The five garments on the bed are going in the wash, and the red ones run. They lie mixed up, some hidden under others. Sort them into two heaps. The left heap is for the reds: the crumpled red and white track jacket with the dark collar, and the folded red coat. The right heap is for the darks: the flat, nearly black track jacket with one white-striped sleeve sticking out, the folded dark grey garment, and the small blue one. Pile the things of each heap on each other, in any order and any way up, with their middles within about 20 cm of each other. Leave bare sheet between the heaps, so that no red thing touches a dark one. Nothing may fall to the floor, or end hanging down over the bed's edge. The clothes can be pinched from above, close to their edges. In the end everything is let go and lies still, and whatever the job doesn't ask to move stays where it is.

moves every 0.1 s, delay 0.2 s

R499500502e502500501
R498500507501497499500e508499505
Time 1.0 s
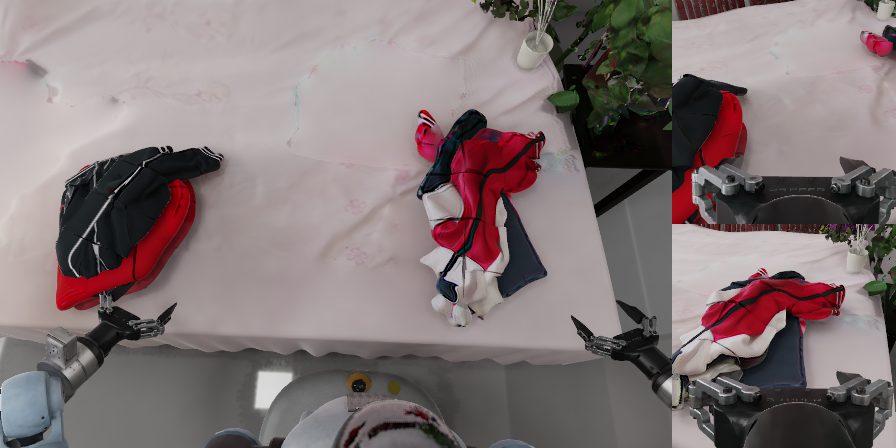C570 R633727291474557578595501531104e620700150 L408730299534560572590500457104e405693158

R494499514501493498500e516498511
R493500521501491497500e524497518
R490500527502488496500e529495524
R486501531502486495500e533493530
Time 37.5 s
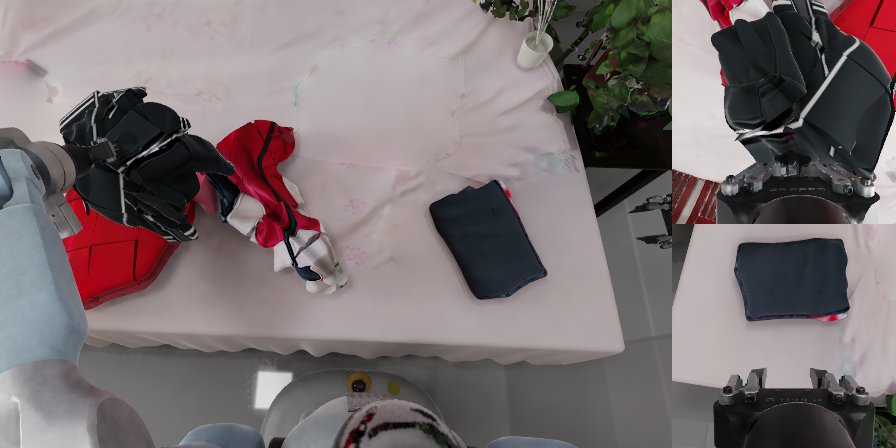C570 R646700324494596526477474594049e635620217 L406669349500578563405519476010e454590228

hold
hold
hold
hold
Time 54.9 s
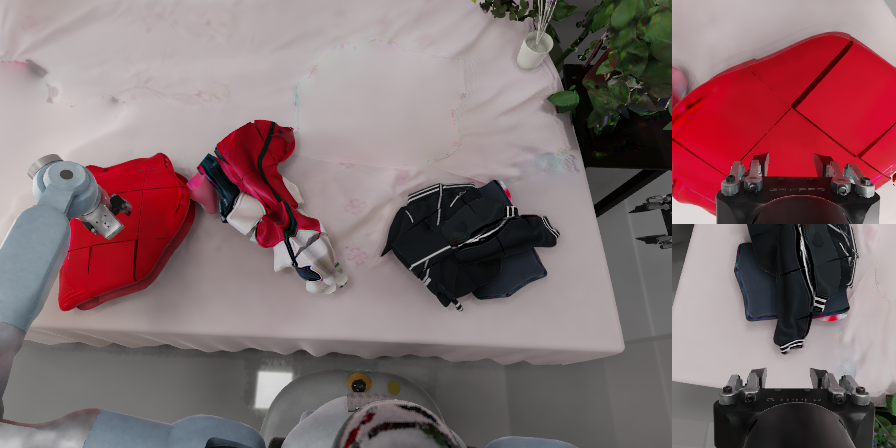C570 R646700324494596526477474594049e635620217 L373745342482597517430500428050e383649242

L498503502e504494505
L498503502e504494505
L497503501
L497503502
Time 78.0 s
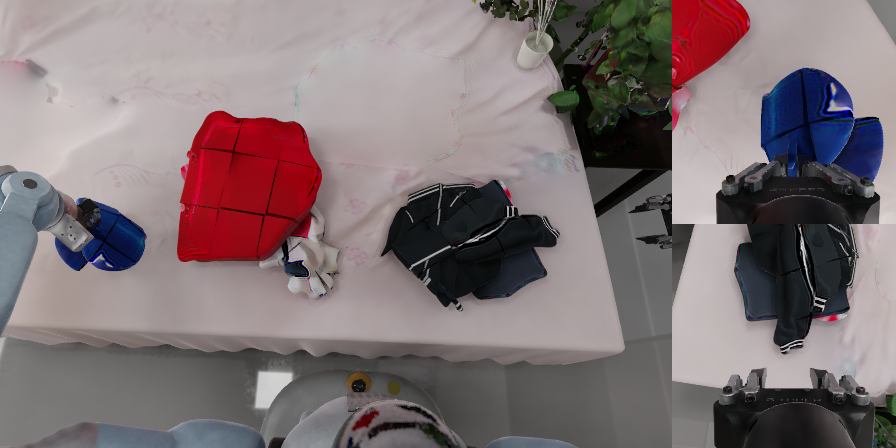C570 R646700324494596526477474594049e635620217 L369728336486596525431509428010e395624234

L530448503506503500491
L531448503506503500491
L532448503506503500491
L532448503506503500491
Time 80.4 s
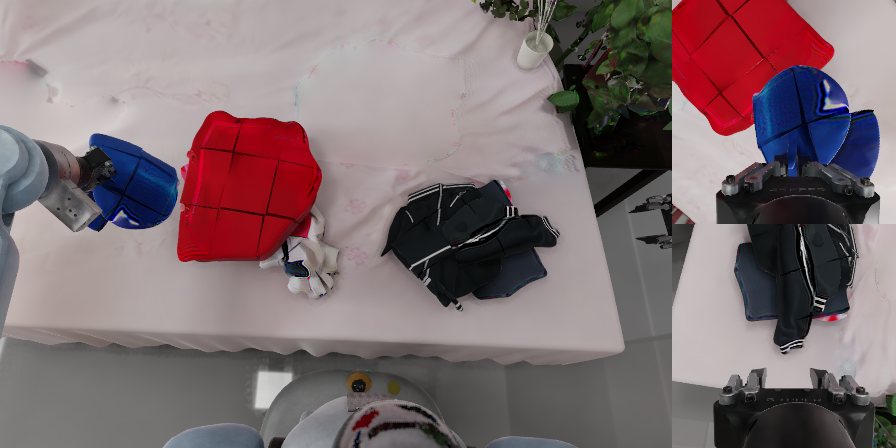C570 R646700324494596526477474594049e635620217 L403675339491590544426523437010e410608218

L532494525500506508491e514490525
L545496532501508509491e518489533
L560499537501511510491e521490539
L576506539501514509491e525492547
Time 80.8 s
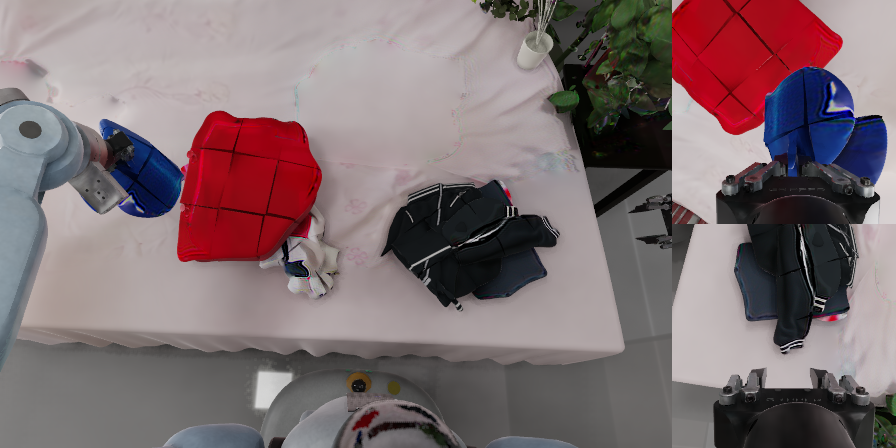C570 R646700324494596526477474594049e635620217 L414672349485588545419516443010e414605227

L591514539500516508491e528496553
L605523535500518507491e531501558
L618531528500520504491e532507560
L628540516498521501491e533514562
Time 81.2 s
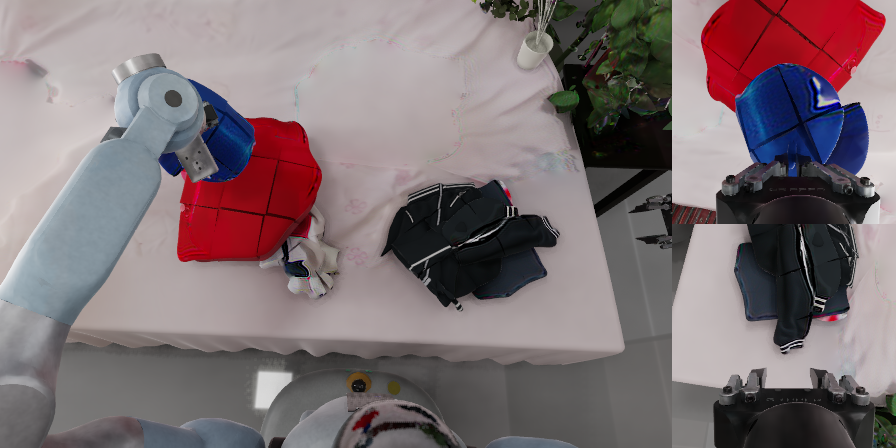C570 R646700324494596526477474594049e635620217 L449676366484585550408505462010e425604247

L633545503497521498491e534521561
L634547489496521495491e534527558
L631545476495520492491e532532554
L623540466494519490491e531536549
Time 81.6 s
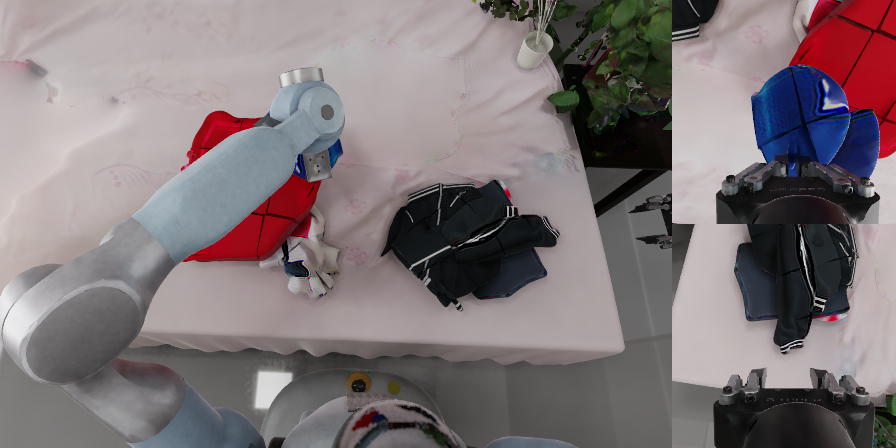C570 R646700324494596526477474594049e635620217 L503693371501586550401507491010e438611271

L612532459494516488491e528537542
L597524456493513488491e525536535
L581517457493511489491e522534528
L564510464494508490491e518529522
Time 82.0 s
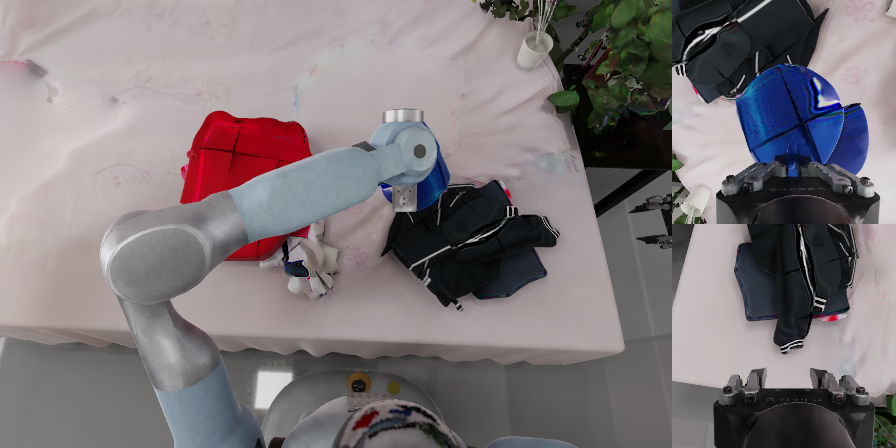C570 R646700324494596526477474594049e635620217 L550706357526588541403522513010e449624289

L545505472495506492491e512522515
L526502484497503495491e507513508
L510500494e502505503
hold
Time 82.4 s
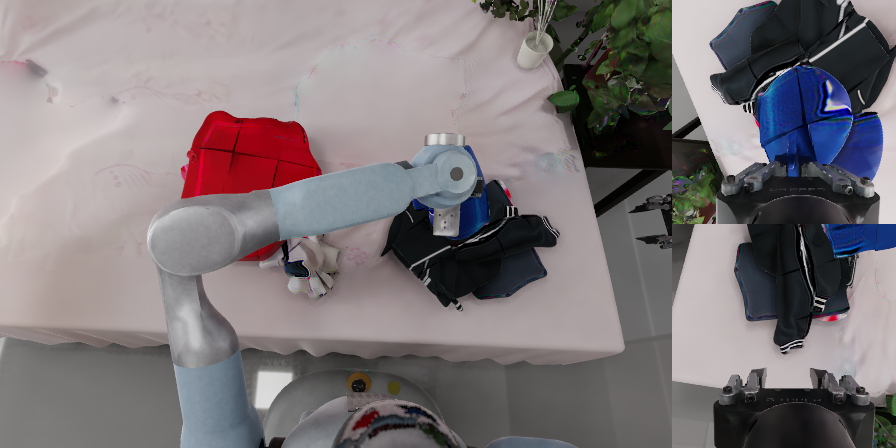C570 R646700324494596526477474594049e635620217 L570709346538586533408534520010e455633296

hold
hold
hold
hold
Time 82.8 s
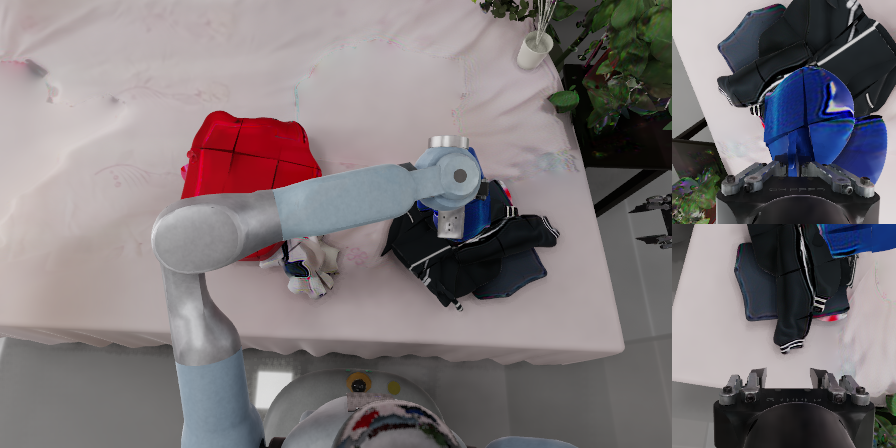C570 R646700324494596526477474594049e635620217 L571709346539586532408534520010e455634297

hold
hold
L500510502e500509505
L503533504500501501491e503531516
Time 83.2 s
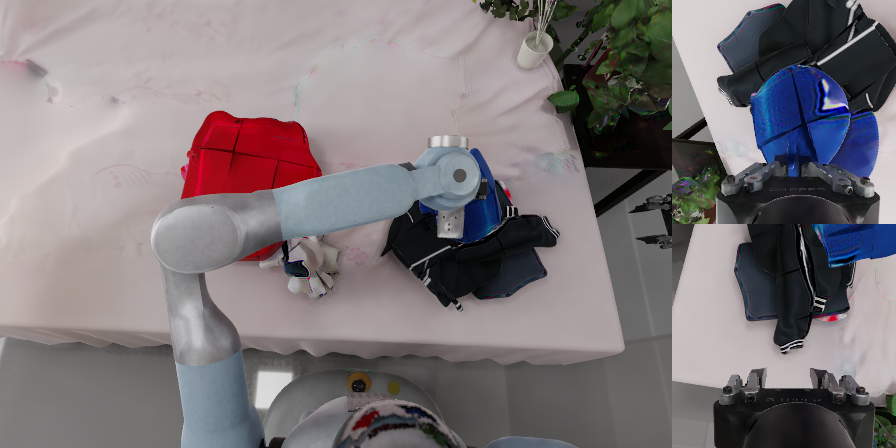C570 R646700324494596526477474594049e635620217 L571709346539586532408534519010e456637298

L507560503e506556525
L512574498e507571525
L513569492e507569519
L510548488497501499491e505548510
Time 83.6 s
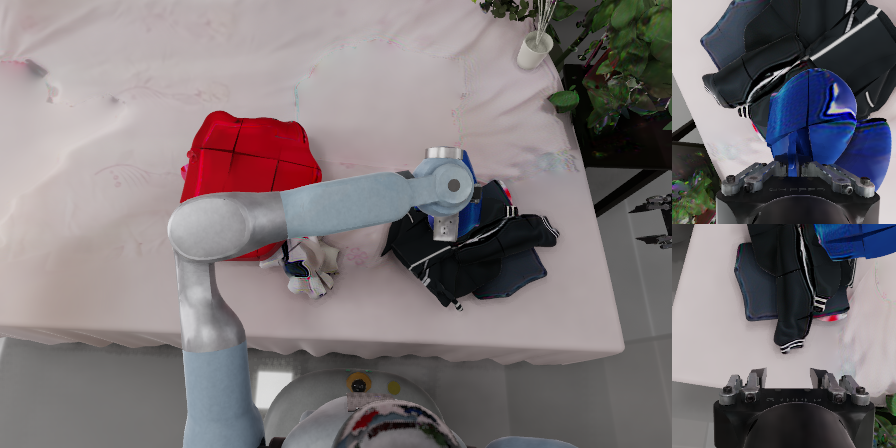C570 R646700324494596526477474594049e635620217 L573727350538586535408533520010e456651304

L505524489497501499491e502522504
L503507493
L501500498
hold
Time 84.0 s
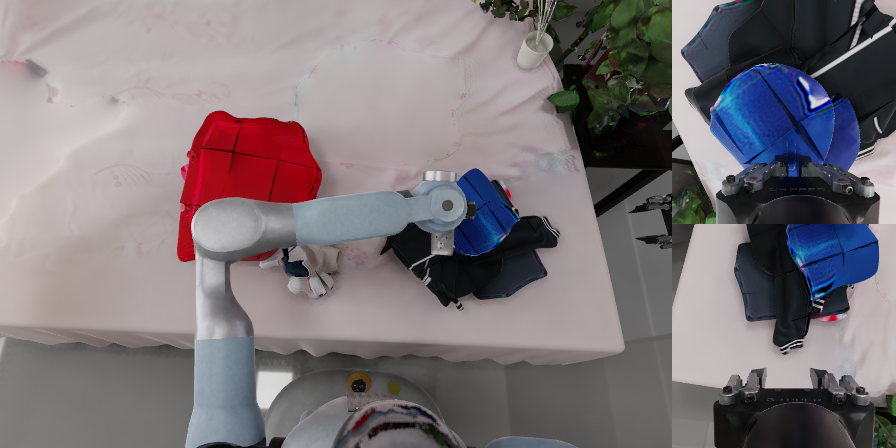C570 R646700324494596526477474594049e635620217 L575740348539586532408534520010e457665307

hold
L501500498
L501500498
hold
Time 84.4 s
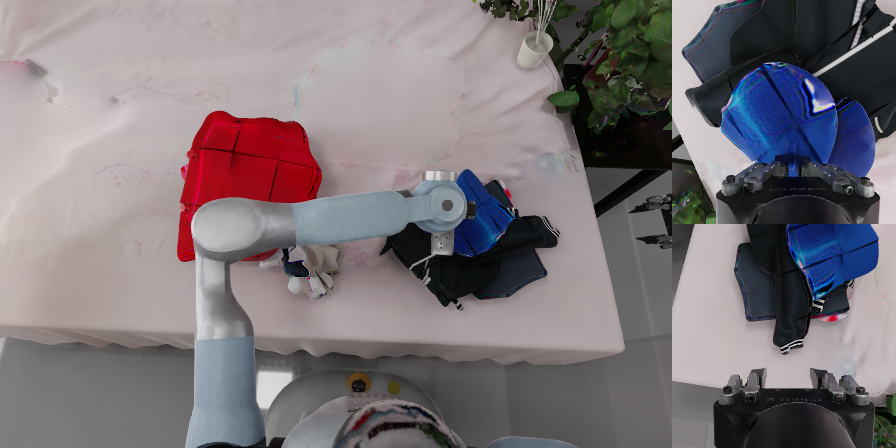C570 R646700324494596526477474594049e635620217 L575740348539586532408534520010e457666307

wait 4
L501506499
L501512499
L499517499
L499518499
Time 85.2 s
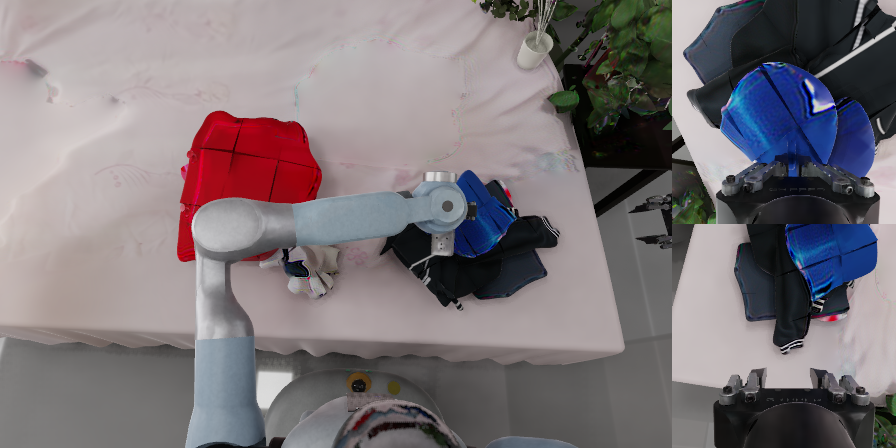C570 R646700324494596526477474594049e635620217 L576741347540586532408535520010e457666308

L499513499
L499505499499499501520
L499499500500499501521e501507501
L489479495500500501530e488497499
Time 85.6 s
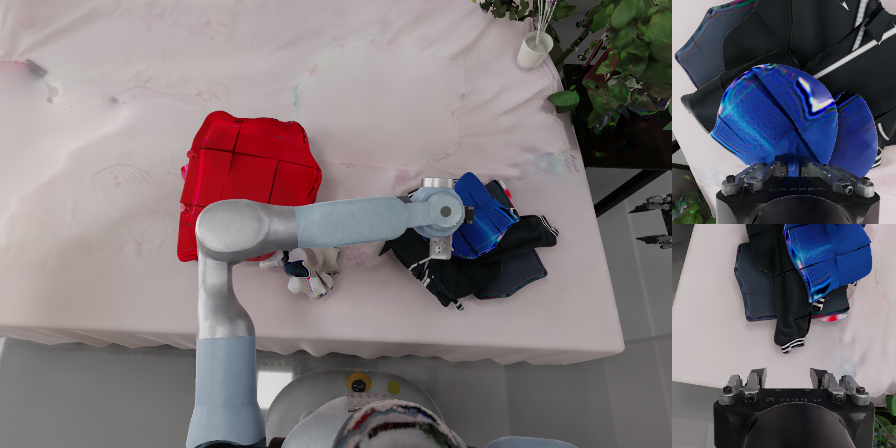C570 R646700324494596526477474594049e635620217 L576745347539586532408534520012e457668308

L478463488499500500518
L472452490501500499512
L470453490
L468455491
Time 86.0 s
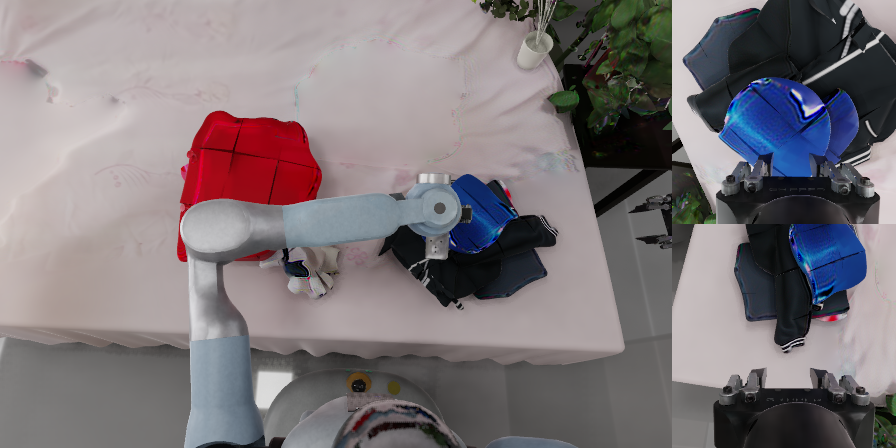C570 R646700324494596526477474594049e635620217 L567730343539586531408535519043e449663306

L469455492
L469454492
L469454492
L468454492501499500506
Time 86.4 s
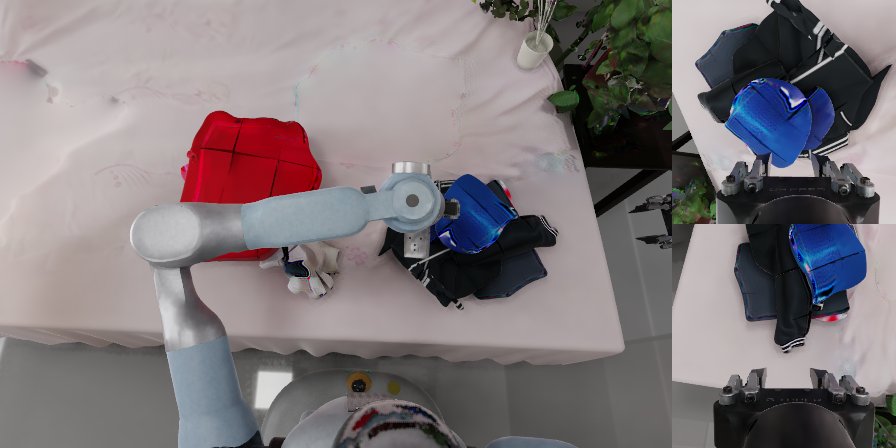C570 R646700324494596526477474594049e635620217 L556714338539587531408535520044e438655302

L468455492501499501506e473467478
L482472496e484475484
L493491503
L497503501
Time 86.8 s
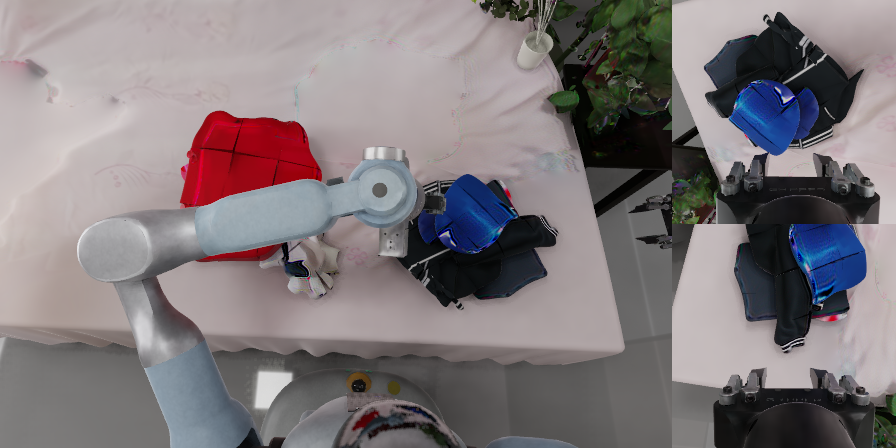C570 R646700324494596526477474594049e635620217 L546697335539586532408534520050e429647296

L498503501
L498502501
L498502501
L498502501
hold
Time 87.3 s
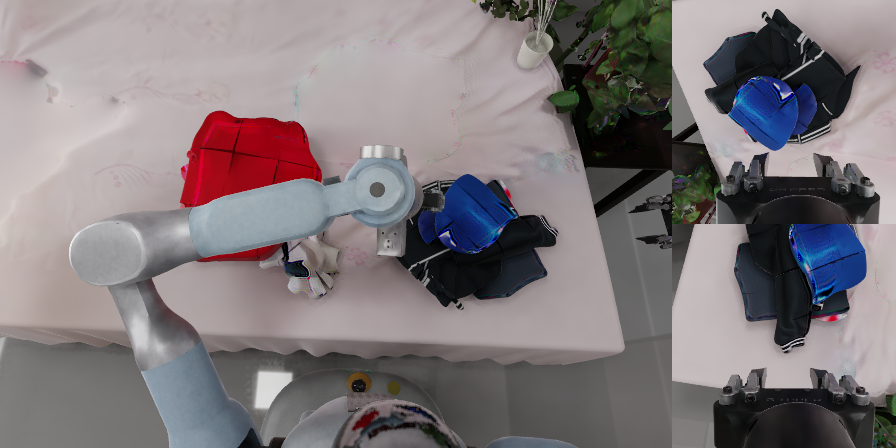C570 R646700324494596526477474594049e635620217 L545698335539586532408534519050e429646295

hold
hold
hold
hold
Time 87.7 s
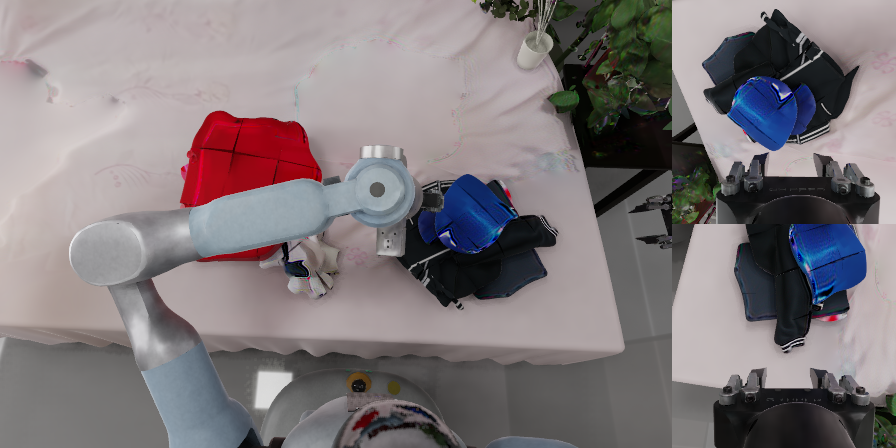C570 R646700324494596526477474594049e635620217 L545698335538586532408534519050e429646295

hold
hold
hold
hold
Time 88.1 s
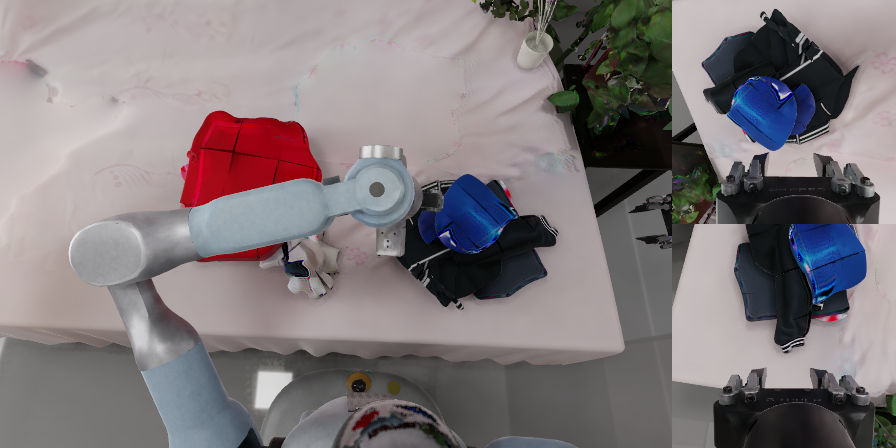C570 R646700324494596526477474594049e635620217 L545698335538587532408534519050e429646295

hold
hold
hold
hold
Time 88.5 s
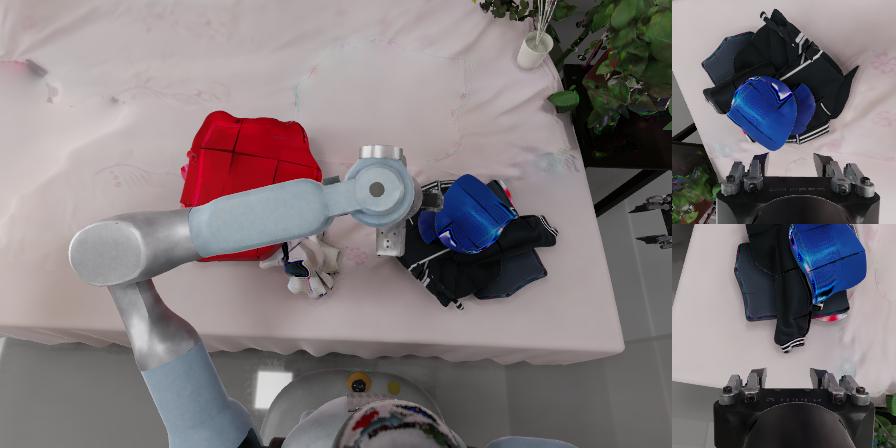C570 R646700324494596526477474594049e635620217 L545698335538587532408534519050e429646295

done
